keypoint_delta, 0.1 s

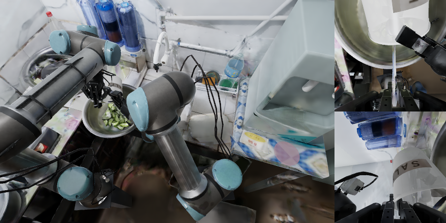R -280 704 529, -75 -11 65, -15 99 0, 9. L -311 678 437, -2 81 -58, 98 -9 -17, 12. Camera 930, 1 86 51, 100 -1 0

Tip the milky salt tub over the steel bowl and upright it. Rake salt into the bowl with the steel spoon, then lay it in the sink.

R500494508499522503501504500 L490501454494523538517520533
